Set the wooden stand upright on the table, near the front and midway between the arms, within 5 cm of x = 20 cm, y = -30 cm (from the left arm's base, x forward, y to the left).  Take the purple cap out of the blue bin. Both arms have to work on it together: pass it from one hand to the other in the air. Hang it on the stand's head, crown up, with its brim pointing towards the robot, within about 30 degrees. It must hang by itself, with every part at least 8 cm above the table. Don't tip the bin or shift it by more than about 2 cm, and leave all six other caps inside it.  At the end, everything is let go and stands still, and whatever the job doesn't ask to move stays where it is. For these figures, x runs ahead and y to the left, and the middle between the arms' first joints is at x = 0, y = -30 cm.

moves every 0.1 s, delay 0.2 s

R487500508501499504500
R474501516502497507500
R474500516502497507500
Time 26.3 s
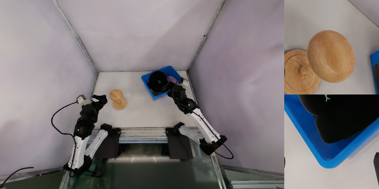C559 R550668365497540592587547483089 L419663341478523595576443532088

R465499520504496510500
R461496520506496513500
R454494522507495516500
R462491518507496515500
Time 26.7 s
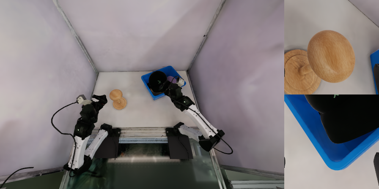C559 R542672370493542590585549484089 L419663341478523595576443532088

R461493518506496516500
R458493517506496517500
R450495518506494518500
R459495514506495515500
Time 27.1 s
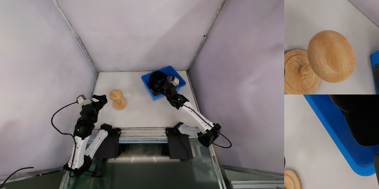C559 R534673375486539591581558487089 L419663341478523595576443532088

R458496512505495515500
R457493511506495517500
R449494512506494519500
R458496509505495516500
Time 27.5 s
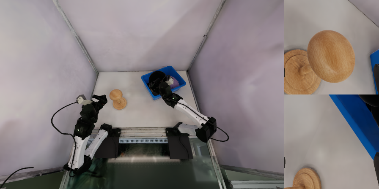C559 R522676379479536591575566491089 L419663341478523595576443532088

R458497506504495517500
R456494504505494518500
R449496504505493520500
R458497502504494516500
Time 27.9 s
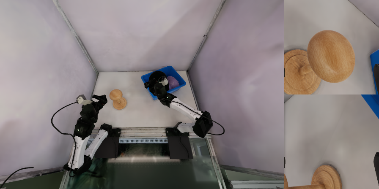C559 R511678381471532590567574495089 L419663341478523595576443532088

R459498500503494517500
R458496497503494519500
R451497496503492521500
R459499495502493517500
